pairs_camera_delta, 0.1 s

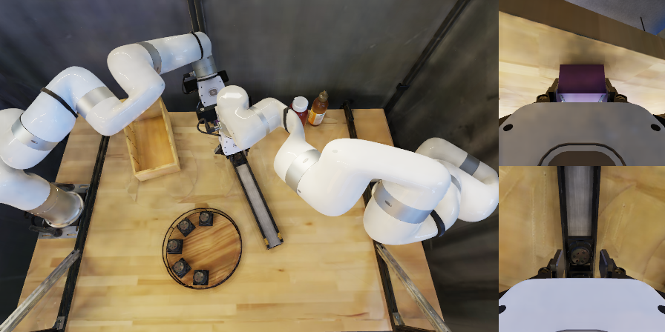R -40 -40 915, 0 42 91, -93 34 -16, 48. L -107 -174 1040, 25 88 40, 93 -34 16, 54. Camera 890, -1 -43 -90

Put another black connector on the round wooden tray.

R: position x=+4 y=+7 z=+18 rotation rx=+0.0 ry=+0.5 rz=+0.0 grip=+1 | L: position x=+0 y=+0 z=+0 rotation rx=+0.1 ry=-0.1 rz=+0.0 grip=-42
